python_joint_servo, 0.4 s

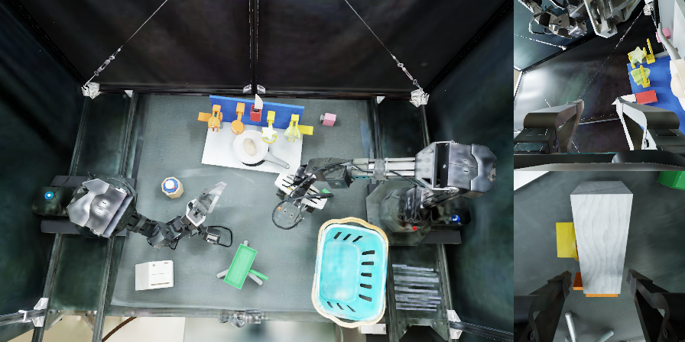R joints -11 2 34 19 49 -84, 14 -133 61, -22 14 -97, -48 -88 -2, 61. L joints -23 30 51 121 102 -58, 36 80 161, 58 -75 30, 49 3 -87, 40. Camera -192 -20 1043, 30 0 -95, 3 -100 1
right.servo_j([-0.199, 0.028, 0.598, 0.334, 0.849, -1.463])
right.gripper.move(0.061)
left.servo_j([-0.398, 0.526, 0.893, 2.105, 1.783, -1.018])
left.gripper.move(0.040)

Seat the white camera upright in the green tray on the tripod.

right.servo_j([-0.191, 0.047, 0.604, 0.339, 0.849, -1.471])
